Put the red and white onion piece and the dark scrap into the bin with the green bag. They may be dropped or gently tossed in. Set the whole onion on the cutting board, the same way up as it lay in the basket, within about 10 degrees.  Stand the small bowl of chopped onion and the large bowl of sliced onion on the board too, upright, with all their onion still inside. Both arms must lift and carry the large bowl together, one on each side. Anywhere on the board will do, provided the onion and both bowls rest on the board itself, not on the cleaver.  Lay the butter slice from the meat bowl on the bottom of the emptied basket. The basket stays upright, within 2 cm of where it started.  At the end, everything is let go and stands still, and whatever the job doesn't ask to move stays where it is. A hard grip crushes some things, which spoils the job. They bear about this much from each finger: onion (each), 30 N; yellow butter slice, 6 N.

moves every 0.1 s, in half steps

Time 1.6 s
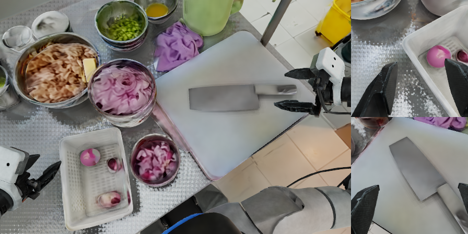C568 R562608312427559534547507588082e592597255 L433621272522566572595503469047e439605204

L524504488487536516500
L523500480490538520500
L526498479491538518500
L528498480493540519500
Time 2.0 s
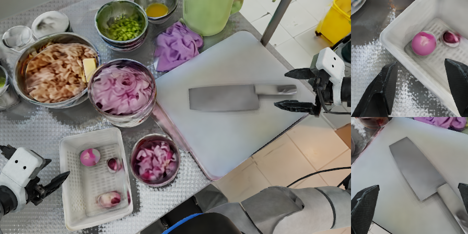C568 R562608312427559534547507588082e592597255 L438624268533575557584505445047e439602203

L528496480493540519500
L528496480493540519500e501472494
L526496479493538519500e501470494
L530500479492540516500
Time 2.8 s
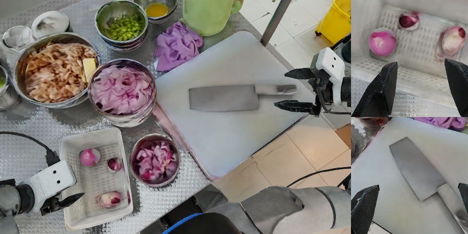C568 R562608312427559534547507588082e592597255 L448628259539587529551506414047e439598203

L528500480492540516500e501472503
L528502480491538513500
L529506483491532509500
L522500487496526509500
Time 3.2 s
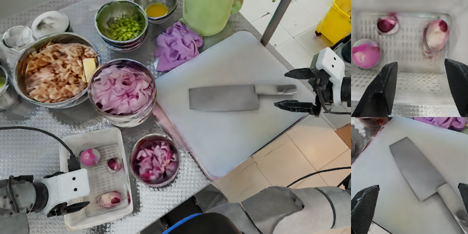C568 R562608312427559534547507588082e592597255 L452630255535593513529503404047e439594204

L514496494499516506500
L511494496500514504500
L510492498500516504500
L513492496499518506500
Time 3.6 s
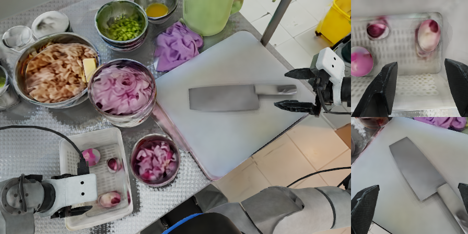C568 R562608312427559534547507588082e592597255 L454631253533594507520501402047e439592204

L514494494499518506500
L513494496500516504500
L509492500501510503500
L504490504
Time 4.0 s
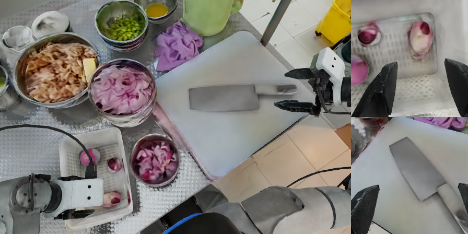C568 R562608312427559534547507588082e592597255 L455632252531595502513498401047e439591205

L502488505
L503488508
L503486508
L502486510506502501500
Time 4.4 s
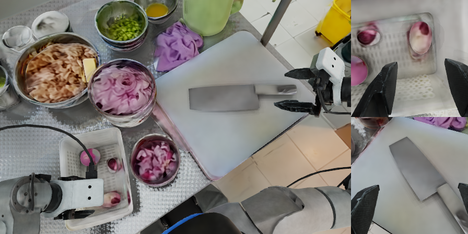C568 R562608312427559534547507588082e592597255 L456631252531595502512498401047e439591205

L501488507
L502492505
L501496503
hold
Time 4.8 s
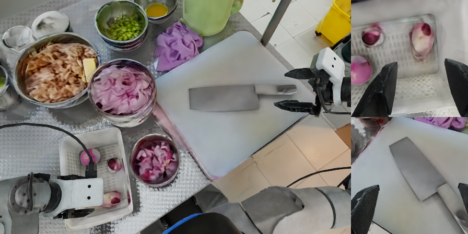C568 R562608312427559534547507588082e592597255 L456630252531595504512500401047e439590206

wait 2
L504504506488506501500
L505506512475512501500
L506516510464514500500
L504526502456510498500
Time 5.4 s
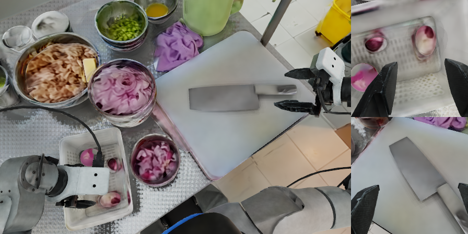C568 R562608312427559534547507588082e592597255 L457629256529595490503489401047e441584214

L503526504458510499500
L502522505459510502500
L506544492473506504500
L509566478487502507500
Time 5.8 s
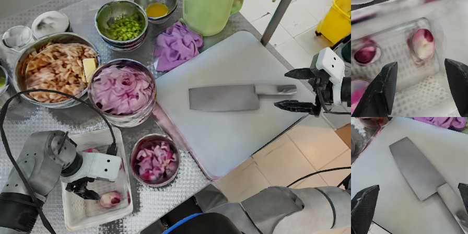C568 R562608312427559534547507588082e592597255 L459634257526592471495471404047e446577226

L508556475496498507500
L508558475502500510500e503496499
L506564474506498510500e500498496
L506560474503498508500
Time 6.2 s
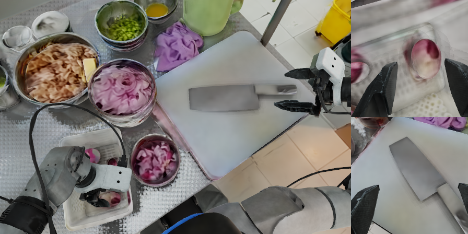C568 R562608312427559534547507588082e592597255 L462644253523593473496473404047e446578226

L504546479
L496526489500498504494
L496514491498500504494
L494508495498500504488
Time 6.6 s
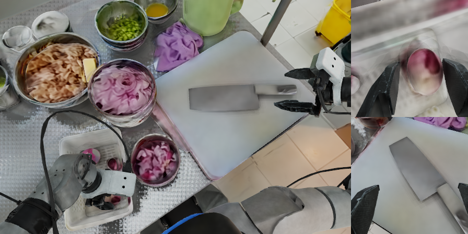C568 R562608312427559534547507588082e592597255 L464647252522594474497473404040e445578226

L492506494498500504488
L492506494498500504488
L492506494498500504488
L493506496498500504488
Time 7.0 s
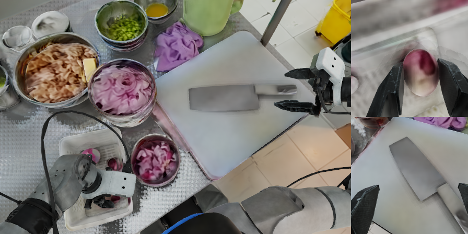C568 R562608312427559534547507588082e592597255 L463648251522594473497473404032e445578226

L495504497499500502494
L495504497499498502494
L496458496496498500494
L496412496494498499504
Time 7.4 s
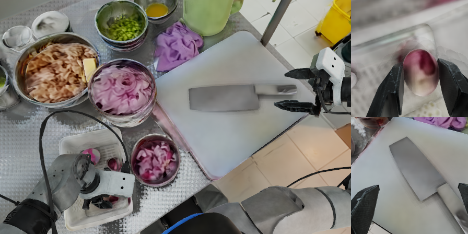C568 R562608312427559534547507588082e592597255 L462644251520594472497472404032e446577225

L501376498488500492500
L510368498484500483500
L509412500488500485500
L507458499494500490500
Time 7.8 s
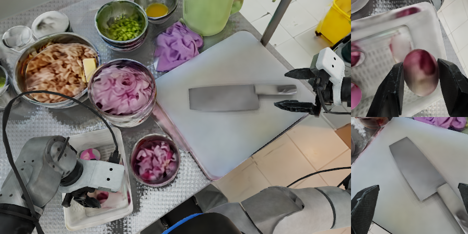C568 R562608312427559534547507588082e592597255 L462626251524591466496466406032e449569222

L505492498496500494500
L504496500
L505496503
L505496503
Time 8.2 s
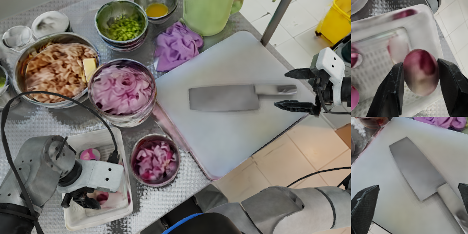C568 R562608312427559534547507588082e592597255 L462626250526590465496465407032e449569223

L504496502
hold
hold
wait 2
L509494518504486496500
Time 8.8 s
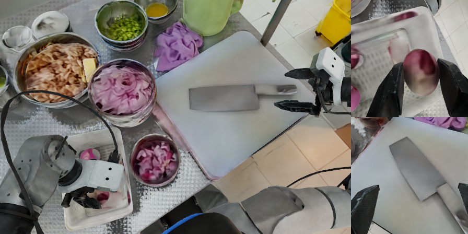C568 R562608312427559534547507588082e592597255 L463625251527590465496465406032e450569223

L518488536511472492500
L524484550516462490500
L527482554519460489500
R484502496514496503487e505502478 L526484556519460489500
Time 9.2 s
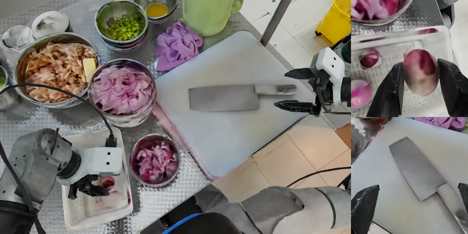C568 R562608312427559534547507588082e592597255 L466623257536591477511472405032e450568223

R468504493528494507487e505520467 L526482556516460490500
R450504488538490510493 L526482556516462490500
R445502490539488511500 L527482554516460490500
R444504487540488509500 L527482554517460488500
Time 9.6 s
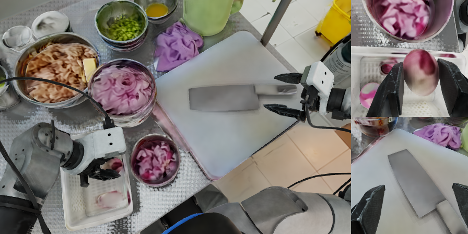C568 R556608311424549542545492589070e593603249 L471621267544590495531479407032e452567225

R446506486538488508500 L525480553517460488500
R449508486538488508500 L524480555519460489500
R448508487539488506500 L524480555518460491500
R448508487539488506500 L528480555516462490500
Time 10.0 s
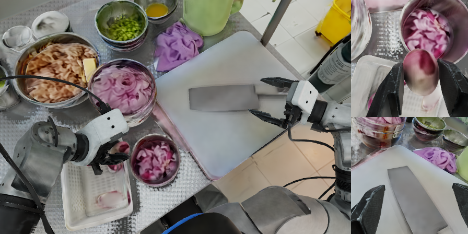C568 R547609308418530548541472587070e590615245 L475618277548586517554487417032e453566225

R447508485539488506500 L530480556515462488500
R452508485536490505500 L542482559514466485500
R455508486533490505500 L552484562513472484500
R461506489528490503500 L553488556510478485500
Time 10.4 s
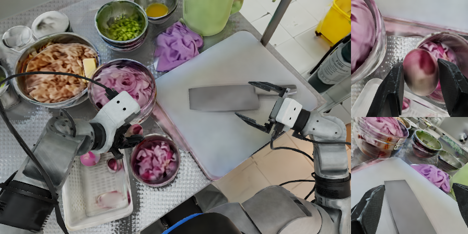C568 R540610306415516550538455581070e585623243 L483616287549581532567488427032e456566230

R463506488525490504500 L556490553506486483500e503528539
R463506488525490504500 L562492551505490480500e502536546
R462506487527492505500 L567488554507494481500
R460506486527492505500 L567484554508496484500
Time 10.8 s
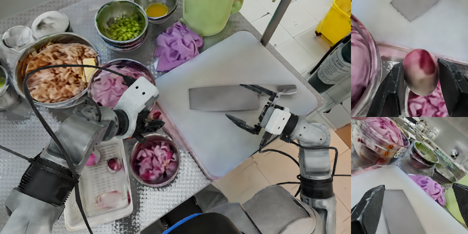C568 R535612305413507549538444574070e580629242 L495616296555575536570483430032e458571238

R461504485527490505500 L568488552505498482500
R461502485527490505500 L561490548505498482500e523540547
R471504487518492505500 L537488537505496487500e511538532
R474504489514492503500 L528486530506496492500
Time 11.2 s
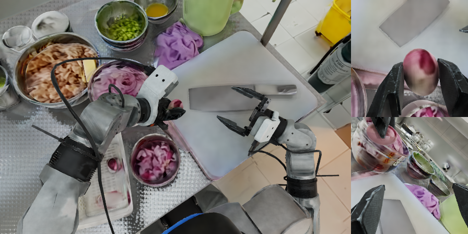C568 R530612304412498547537435567070e575634242 L506616302562569537568476431032e462577245

R476502490512492504500 L523486530507496495500
R478502491512492504500 L527494527505498494500
R480502490510494503500 L521496524504498493500
R480500490510494503500 L517494520503498495500e512526517
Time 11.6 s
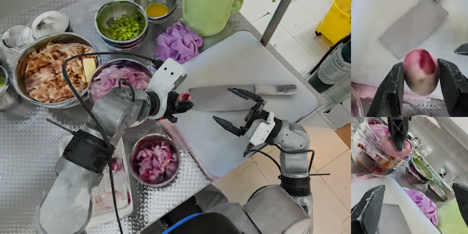C568 R528613303411494545536431563070e573636242 L511616306564567538567475431032e466579248

R483500489507494504500 L512494515e508526515
R485500490505494503500 L507492513504498497500
R487500491505494503500 L502490514
R484498492505494503500 L504496511
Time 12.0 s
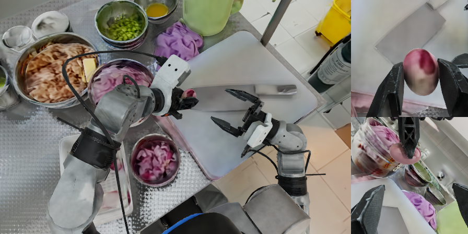C568 R527613303410492544536430561070e572636243 L513615308566565538567473431032e467582250

R484498492504494504500 L506498510
R485498490503496504500 L506496510503500499500
R488498492 L503496508
R488498492 L499494506
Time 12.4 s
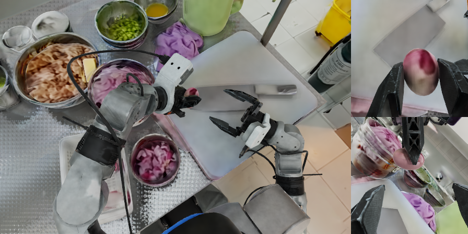C568 R526613303411491544537429560070e571637243 L514615309567564538567472431032e469583251

R489496490502494501500 L496496503
R489496490502494501500 L496496503e497508501
R492496494 L496496503
R496496496 L496496503
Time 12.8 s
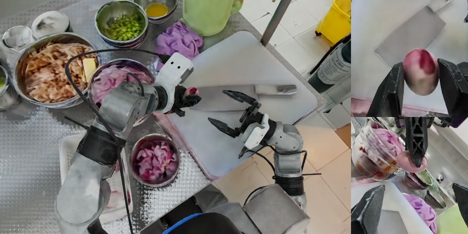C568 R525613302410490542536429560070e571637243 L514615310566564539567473431032e469583252

R497498496
hold
hold
hold
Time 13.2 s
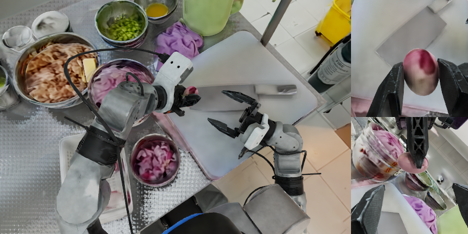C568 R525613302410490542536429560070e571637243 L514615310566564539567474431032e469583252

hold
hold
hold
hold
R485498508489496504500
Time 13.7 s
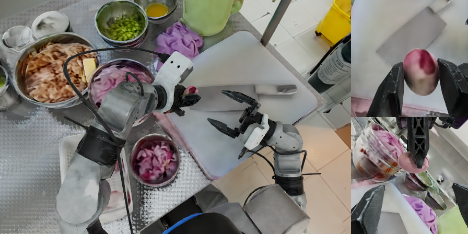C568 R524613302409490541535429561070e571637243 L514614310566564540567474431032e469583252

R469496513478490504500
R457494519468486506500
R457496519463486506500
R449498521465490507500
